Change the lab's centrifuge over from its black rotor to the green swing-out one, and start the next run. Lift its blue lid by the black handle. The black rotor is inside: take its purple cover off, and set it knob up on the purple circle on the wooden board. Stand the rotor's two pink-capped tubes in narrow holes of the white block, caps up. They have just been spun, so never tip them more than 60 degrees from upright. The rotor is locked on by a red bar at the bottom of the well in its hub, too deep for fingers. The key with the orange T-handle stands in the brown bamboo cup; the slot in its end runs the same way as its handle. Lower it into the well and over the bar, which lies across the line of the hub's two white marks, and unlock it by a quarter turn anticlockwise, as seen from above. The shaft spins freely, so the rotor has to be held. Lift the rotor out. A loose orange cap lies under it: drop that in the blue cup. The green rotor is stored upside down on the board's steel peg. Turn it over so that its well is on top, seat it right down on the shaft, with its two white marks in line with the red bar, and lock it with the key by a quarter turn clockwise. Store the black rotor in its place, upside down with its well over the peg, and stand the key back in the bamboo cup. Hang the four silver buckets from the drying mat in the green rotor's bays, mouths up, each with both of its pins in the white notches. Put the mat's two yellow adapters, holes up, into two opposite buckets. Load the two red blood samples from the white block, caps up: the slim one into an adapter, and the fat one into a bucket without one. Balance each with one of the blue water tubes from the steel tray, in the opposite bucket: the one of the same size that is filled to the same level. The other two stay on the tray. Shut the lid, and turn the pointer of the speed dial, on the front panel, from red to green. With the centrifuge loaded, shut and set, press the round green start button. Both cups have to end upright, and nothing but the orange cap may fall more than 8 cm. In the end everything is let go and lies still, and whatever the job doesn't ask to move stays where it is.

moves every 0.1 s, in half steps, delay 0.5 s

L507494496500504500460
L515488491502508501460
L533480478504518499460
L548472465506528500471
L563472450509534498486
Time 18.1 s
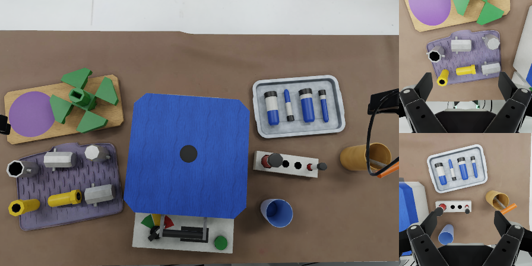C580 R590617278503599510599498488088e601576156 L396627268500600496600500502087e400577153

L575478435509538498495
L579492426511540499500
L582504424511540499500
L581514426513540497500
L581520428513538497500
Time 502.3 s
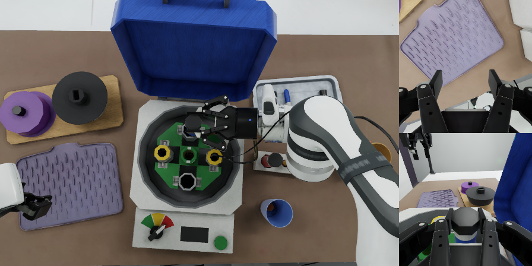C580 R493657280403524504504501600041e586585176 L410647237500600499591500458065e400578118

R497502503
hold
hold
hold
hold
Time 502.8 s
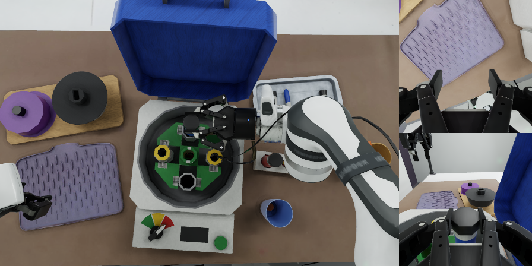C580 R491657280403523504505501600041e586585176 L410647237500600499591500458065e400578118

hold
R498504499
R496510501
R494514500
R494518500
R496520499
R496516499
R498516499
R499516498
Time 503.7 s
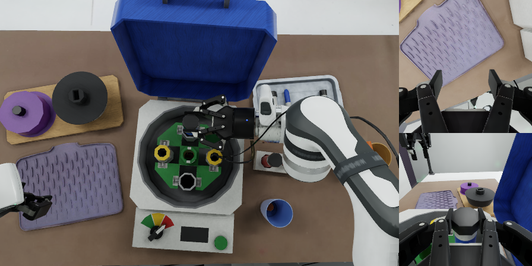C580 R491658280403523505505501600041e586585176 L410647237500600499591500458065e400578118

R499514498
R499516498
R499516498
R501514498
R501516496
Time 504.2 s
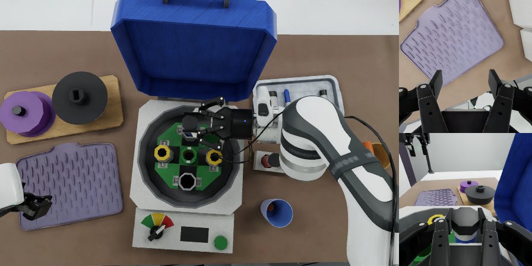C580 R491661280403523505505501600041e585586178 L410647237500600499591500458065e400578118

R501516496
R501516496
R503522497
R503524497
R503524497
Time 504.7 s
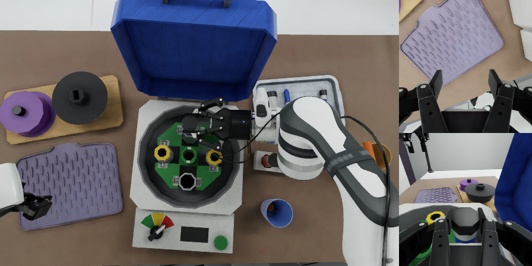C580 R490664281403523505505501600041e584587179 L410647237500600499591500458065e400578118

R505524497
R505524497
R505518497
R505518497
R505516497
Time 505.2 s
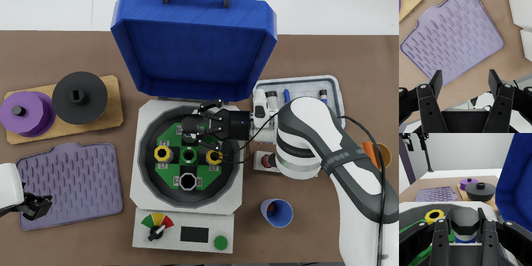C580 R490666280403523505505501600041e583588180 L410647237500600499591500458065e400578118

R505514497
R505516497
R505516497
R507516498
R507516498
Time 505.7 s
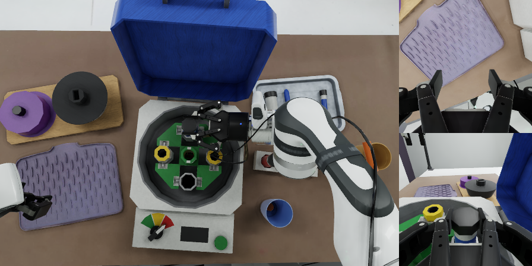C580 R490670280403524505505501600041e582589181 L410647236500600499591500458065e400578118

R507518498
R507514498
R507510498
R507504498
R507502498
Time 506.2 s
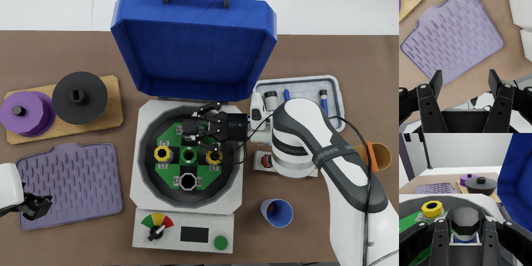C580 R490673280403524505505501600041e582590182 L410647236500600499591500458065e400578118

R507502498
R507502498
R507502498
R504502499
R502502499
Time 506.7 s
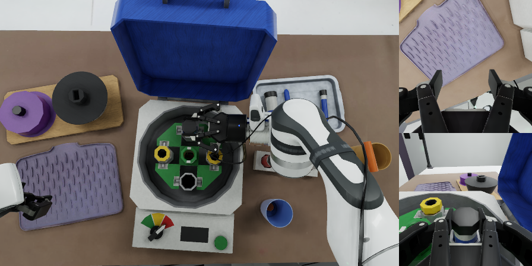C580 R490675280403524505505501600041e582590183 L410647236500600499591500458065e400578118

hold
hold
hold
R501502498502500501522
R501502498502500501522
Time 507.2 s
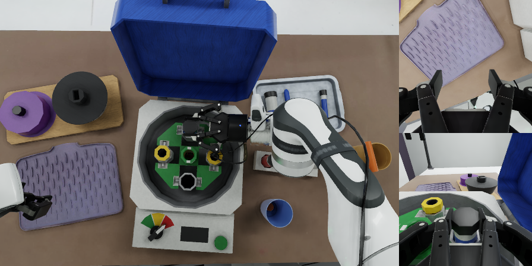C580 R490675280403523504505501600041e582590183 L410647236500600499591500458065e400578118

R501502498502500501522
R501500498500500500515
R497498497
R495498497
R495498497
R497498497
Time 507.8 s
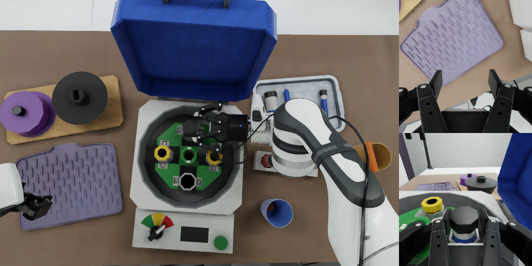C580 R491675281403523505505500600061e582590183 L410647236500600499591500458065e400578118

hold
hold
hold
hold
R506490500
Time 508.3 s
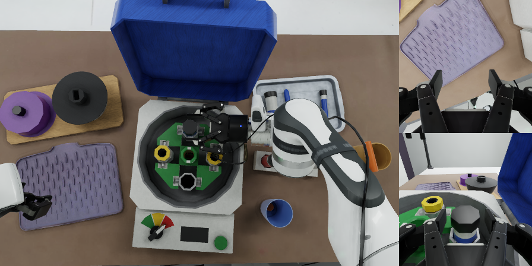C580 R491675280403523505505500600063e582590183 L410647236500600499591500458065e400578118

R513482499
R531468494495502497500
R546454489494504492500
R568446477486510484500
R586446465478512475500
R599454456473518470500
R604462451469520467500
R607478456469524467500
R605490462467526467500
R605500472469528467484
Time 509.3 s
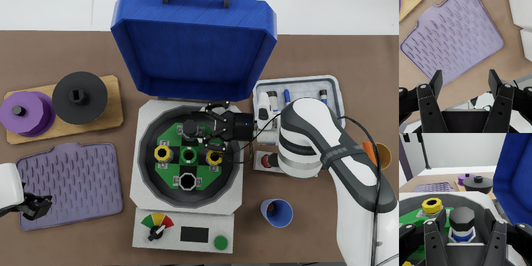C580 R497671281404527508509504600063e585587179 L410647236500600499591500458065e400578118

R603508479469528467484
R602512490471530468484
R600514495471532470500
R599518501473534470500
R596520505475534471500
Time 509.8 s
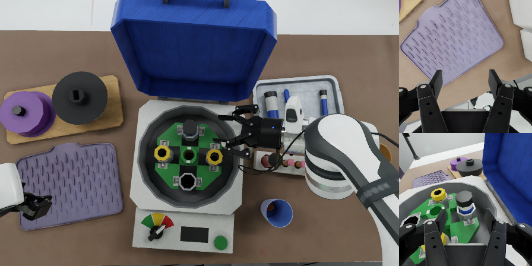C580 R515667278413547515526518595062e593580167 L410647236500600499591500458065e400578118

R595522508477536471500
R594524510479536472500
R569514506485526479500
R563512504486526482500
R561512506488524482500
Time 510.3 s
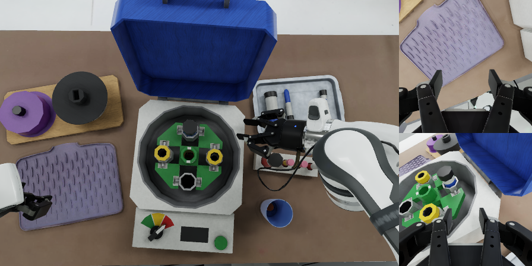C580 R532672280427566521548526584046e597577162 L410647236500600499591500458065e400578118

R562514508488524482500
R548508504491518487500
R544508505493516488500
R540508506493516488500
R538510506493516488500
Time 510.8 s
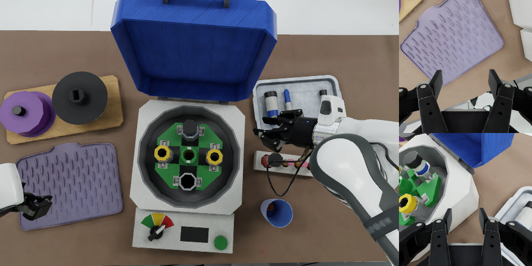C580 R545677283441577525566527571046e598577161 L410647236500600499591500458065e400578118

R535510507495514488500
R533510507495512488500
R533510507497512489500
R533510509495512488500
R530512510496512491500
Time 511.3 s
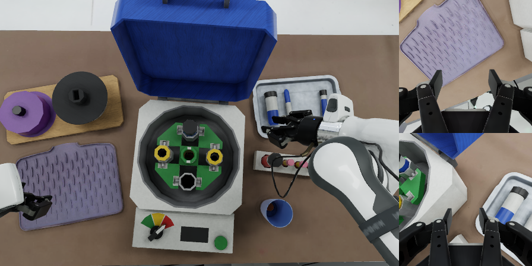C580 R551679285448581527574526563046e598577161 L410647236500600499591500458065e400578118

R527510509496508491500
R523508508498506493500
R519506507498504493500
R517506507498504493500
R515506506498504493500
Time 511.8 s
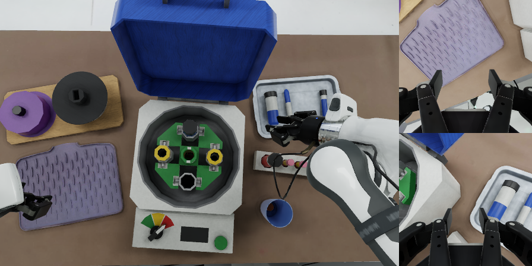C580 R554680285453584528578525558046e598577161 L410647236500600499591500458065e400578118

R515506506498504493500
R511504505499504496500
R507502506
R503502505
hold
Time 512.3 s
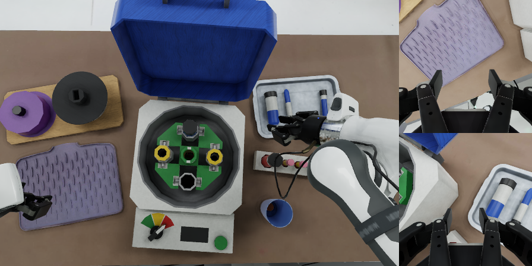C580 R555681285454584528579524557046e598577161 L410647236500600499591500458065e400578118

hold
R498498501
R496498501
R496498501
R496498501
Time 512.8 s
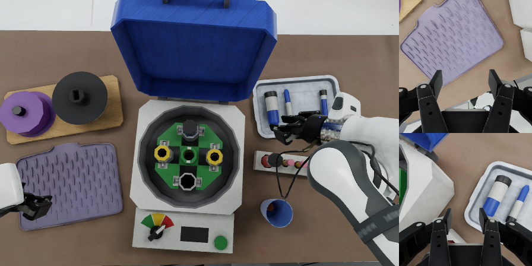C580 R557681286456585528580523555046e598577162 L410647236500600499591500458065e400578118

R498498501
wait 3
R507502504499504498500
R513508507497506495500
R529520516494516490500
R543532524493524486500
R556546531493532480500
R563556535492536477500
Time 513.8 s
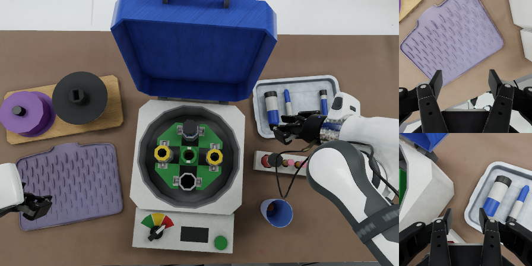C580 R557681286457585529581523555046e598577162 L410647236500600499591500458065e400578117

R563564537493540478500
R560568539493540478500
R555574535495538478500
R546572531497534481500
R531558525497526487500
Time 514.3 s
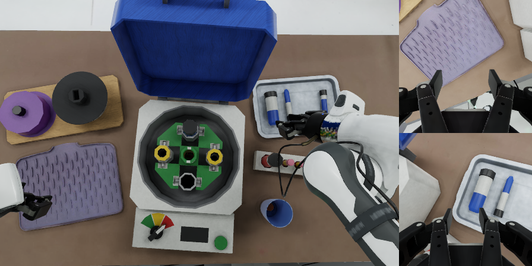C580 R567687290472591531591515538046e596579166 L410647236500600499591500458065e400578117

R522552518499518489500
R517544515500512494500
R516538510500508494500
R514532508499506496500
R511528505
